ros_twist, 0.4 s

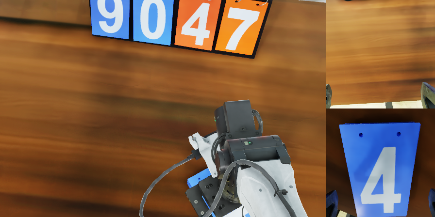R 272 -150 65, 0 0 -100, 63 -78 0, 98. L 276 283 323, 49 2 -87, 2 -100 -1, 98. Camera 96 -60 861, 37 6 -93, 18 -98 1

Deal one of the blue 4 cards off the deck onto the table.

right_twist: {linear: {x: 0.001, y: 0.000, z: -0.001}, angular: {x: 0.00, y: 0.00, z: 0.00}}
right_gripper: {position: 0.098}
left_twist: {linear: {x: 0.000, y: 0.000, z: 0.000}, angular: {x: 0.00, y: 0.00, z: 0.00}}
left_gripper: {position: 0.098}
